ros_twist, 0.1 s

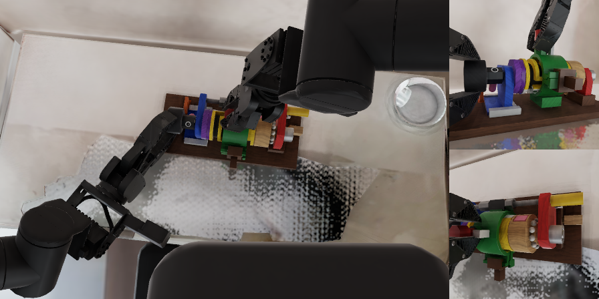R 346 46 113, -3 34 -94, -100 4 4, 20. L 340 155 63, 86 -50 -14, -17 0 -99, 44. Camera 135 36 855, 21 2 -98, 9 -100 0

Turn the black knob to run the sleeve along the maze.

right_twist: {linear: {x: 0.001, y: -0.029, z: -0.005}, angular: {x: 0.00, y: 0.00, z: 0.00}}
right_gripper: {position: 0.000}
left_twist: {linear: {x: 0.000, y: 0.000, z: 0.000}, angular: {x: 0.00, y: 0.00, z: 0.00}}
left_gripper: {position: 0.000}
